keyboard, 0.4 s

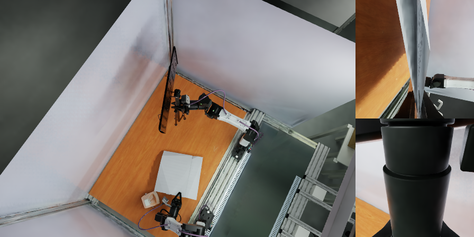R -27 1307 416, -100 3 0, 0 1 100, 17. L 7 1623 -97, 31 26 92, 7 -97 25, 4. Camera 1734, 0 97 25, 100 0 0

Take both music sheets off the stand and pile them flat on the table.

R> x17 L> d3 f19 e1 x4
